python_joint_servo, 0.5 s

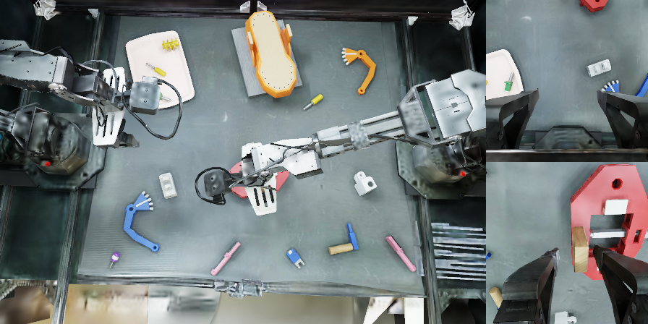R joints 11 24 -7 1 71 0, -97 -23 74, -1 -1 -100, 98 20 -1, 36. L joints -1 -38 38 1 69 -2, 3 240 199, 0 -32 -95, -100 0 0, 69. Camera -284 22 937, 28 0 -96, 2 -100 1
right.servo_j([0.197, 0.426, -0.114, 0.012, 1.245, 0.004])
right.gripper.move(0.036)
left.servo_j([-0.022, -0.667, 0.668, 0.016, 1.206, -0.032])
left.gripper.move(0.069)

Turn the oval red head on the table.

right.servo_j([0.187, 0.432, -0.108, 0.015, 1.231, 0.006])
right.gripper.move(0.035)
